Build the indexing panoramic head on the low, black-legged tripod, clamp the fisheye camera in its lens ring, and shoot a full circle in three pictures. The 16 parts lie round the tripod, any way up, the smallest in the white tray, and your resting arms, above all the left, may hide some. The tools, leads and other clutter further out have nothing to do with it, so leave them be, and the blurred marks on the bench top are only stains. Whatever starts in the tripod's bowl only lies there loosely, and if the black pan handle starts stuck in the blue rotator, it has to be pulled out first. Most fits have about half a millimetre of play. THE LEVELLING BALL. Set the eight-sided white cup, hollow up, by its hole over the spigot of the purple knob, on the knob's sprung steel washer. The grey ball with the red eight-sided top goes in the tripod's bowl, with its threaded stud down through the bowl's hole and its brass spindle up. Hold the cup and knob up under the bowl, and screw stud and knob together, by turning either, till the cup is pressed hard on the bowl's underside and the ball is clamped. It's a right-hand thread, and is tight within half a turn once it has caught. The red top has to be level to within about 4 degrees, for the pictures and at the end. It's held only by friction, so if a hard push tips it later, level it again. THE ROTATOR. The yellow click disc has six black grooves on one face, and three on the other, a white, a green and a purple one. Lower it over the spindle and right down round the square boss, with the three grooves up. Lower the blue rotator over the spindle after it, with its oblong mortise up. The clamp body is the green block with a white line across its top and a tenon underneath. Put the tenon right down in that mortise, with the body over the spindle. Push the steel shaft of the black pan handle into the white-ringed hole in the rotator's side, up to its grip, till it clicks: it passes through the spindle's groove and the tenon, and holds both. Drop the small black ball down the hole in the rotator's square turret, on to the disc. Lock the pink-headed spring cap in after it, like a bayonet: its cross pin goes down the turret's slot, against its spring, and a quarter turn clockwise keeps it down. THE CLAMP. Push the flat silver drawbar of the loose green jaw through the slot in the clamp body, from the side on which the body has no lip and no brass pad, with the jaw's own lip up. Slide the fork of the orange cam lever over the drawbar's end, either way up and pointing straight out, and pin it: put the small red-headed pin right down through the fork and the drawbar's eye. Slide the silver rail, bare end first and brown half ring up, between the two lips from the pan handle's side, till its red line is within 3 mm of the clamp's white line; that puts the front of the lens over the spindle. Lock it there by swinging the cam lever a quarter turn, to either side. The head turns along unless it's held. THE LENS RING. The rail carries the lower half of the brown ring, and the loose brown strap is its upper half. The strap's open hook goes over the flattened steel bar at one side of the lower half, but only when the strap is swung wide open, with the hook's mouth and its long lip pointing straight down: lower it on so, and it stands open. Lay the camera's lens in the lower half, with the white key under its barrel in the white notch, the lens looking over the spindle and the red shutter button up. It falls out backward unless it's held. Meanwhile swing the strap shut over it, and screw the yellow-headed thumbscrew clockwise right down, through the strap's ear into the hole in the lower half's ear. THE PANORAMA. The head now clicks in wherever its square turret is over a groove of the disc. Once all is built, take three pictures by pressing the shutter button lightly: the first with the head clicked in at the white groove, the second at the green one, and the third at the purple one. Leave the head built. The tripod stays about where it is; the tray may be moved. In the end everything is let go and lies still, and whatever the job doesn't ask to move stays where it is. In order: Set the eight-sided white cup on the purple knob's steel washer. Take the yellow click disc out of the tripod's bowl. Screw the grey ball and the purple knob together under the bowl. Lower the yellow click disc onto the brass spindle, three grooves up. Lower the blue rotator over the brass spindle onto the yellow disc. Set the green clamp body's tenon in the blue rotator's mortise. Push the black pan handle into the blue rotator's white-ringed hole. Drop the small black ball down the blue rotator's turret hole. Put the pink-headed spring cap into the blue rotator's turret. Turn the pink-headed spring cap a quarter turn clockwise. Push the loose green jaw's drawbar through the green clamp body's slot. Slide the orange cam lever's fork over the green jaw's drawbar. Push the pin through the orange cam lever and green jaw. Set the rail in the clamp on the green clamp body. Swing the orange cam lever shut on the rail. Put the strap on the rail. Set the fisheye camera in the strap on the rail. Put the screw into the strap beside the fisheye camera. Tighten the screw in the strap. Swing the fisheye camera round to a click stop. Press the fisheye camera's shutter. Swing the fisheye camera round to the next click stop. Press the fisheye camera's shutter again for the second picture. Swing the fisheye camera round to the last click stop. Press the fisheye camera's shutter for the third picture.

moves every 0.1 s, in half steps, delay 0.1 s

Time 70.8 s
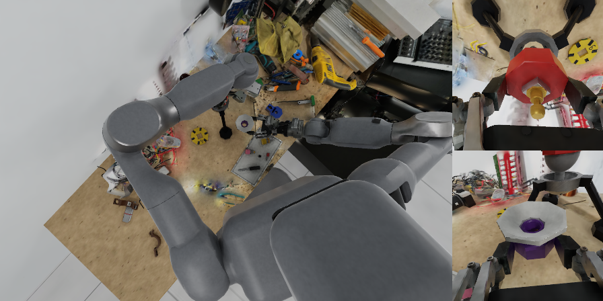C584 R520756310409536519521501598054e659673278 L495732331476597508462499407070e450622274

R488518555500510502490e486536495
R491512541500508502490e489530493
R494514528
R493516522500504500490
R493512520
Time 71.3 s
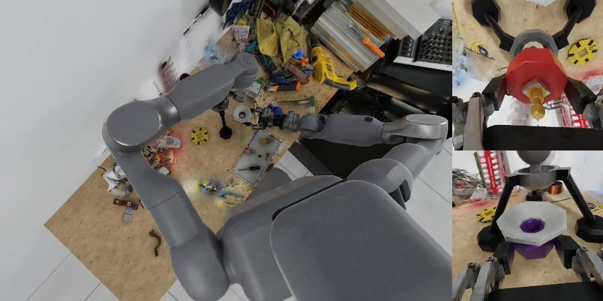C584 R519761319410536524526502596054e656678278 L495732331476597508462499407070e450622274

R493506516
R495504514
R495502512500502502490
R493500511
R494502506
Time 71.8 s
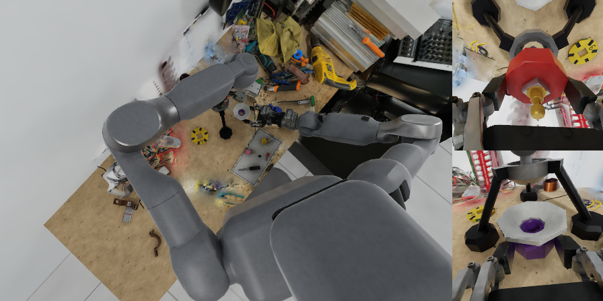C584 R518764323410536526528502596054e654681278 L495732331476597508462499407070e450622274

R494504506
R496506504
R496500502
R496498498
R496496498
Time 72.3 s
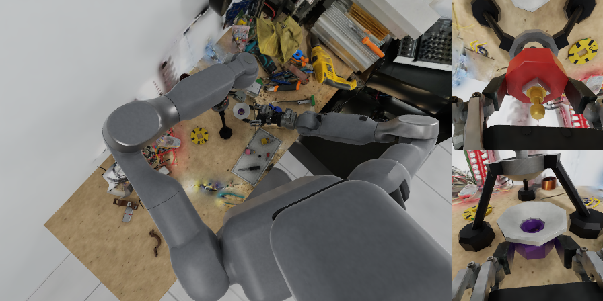C584 R518765324411536526529502596054e654682278 L495732331476597508462499407070e450622274

R496496498
R496496498
R496494498
R496494498
R496496498
R496496498
R496496498
R496496498
R496496498
R498496498
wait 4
R492500503
R484500505
